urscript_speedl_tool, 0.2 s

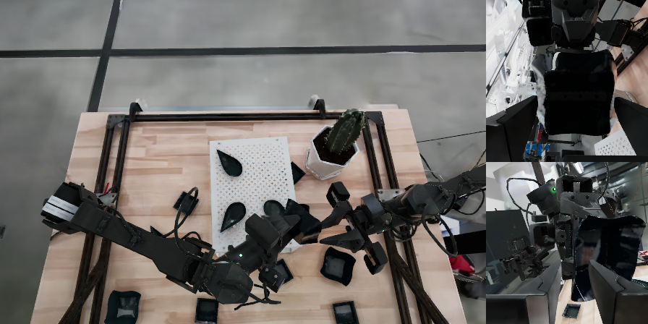R 160 589 92, -96 -9 -27, -29 27 92, 23. L 100 592 104, 84 15 52, 1 96 -28, 67. Camera 914, 0 92 39, 100 0 0

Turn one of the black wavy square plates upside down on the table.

speedl(in_tool([0.010, -0.004, -0.063, 0.00, 0.00, 0.00]), a=5) # right
rq_move(177) # right
speedl(in_tool([0.000, 0.000, 0.000, 0.00, 0.00, 0.00]), a=5) # left
rq_move(174) # left
